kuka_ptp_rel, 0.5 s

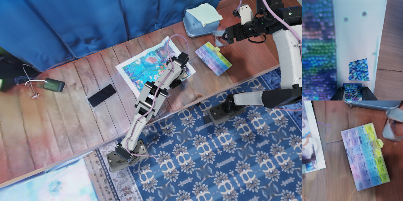R joints -13 75 92 -78 -5 -10, 282 -359 313, 49 -2 -87, -2 -100 1, 90. L joints -56 141 115 -64 0 25, 266 -77 15, 0 1 -100, -99 -15 0, 14. Camera -13 179 931, 24 -11 -96, -40 -92 1

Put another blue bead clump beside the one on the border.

L: PTP_REL {A1 0.07, A2 -0.05, A3 0.17, A4 -0.16, A5 0.23, A6 0.16}
L: GRIP(29.4)
